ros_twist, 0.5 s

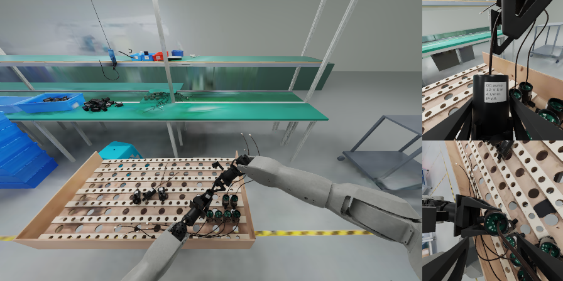R 554 33 272, -19 66 -73, 76 -36 -53, 65. L 532 77 203, 81 -58 -11, -59 -80 -11, 48. Base. Camera 157 59 927, 77 0 -64, 0 -100 0

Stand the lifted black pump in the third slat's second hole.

right_twist: {linear: {x: 0.009, y: 0.002, z: 0.012}, angular: {x: 0.01, y: -0.02, z: 0.00}}
right_gripper: {position: 0.066}
left_twist: {linear: {x: 0.000, y: 0.004, z: 0.013}, angular: {x: 0.02, y: -0.05, z: -0.10}}
left_gripper: {position: 0.034}
cmd_vel: {linear: {x: 0.000, y: 0.000}, angular: {z: 0.000}}
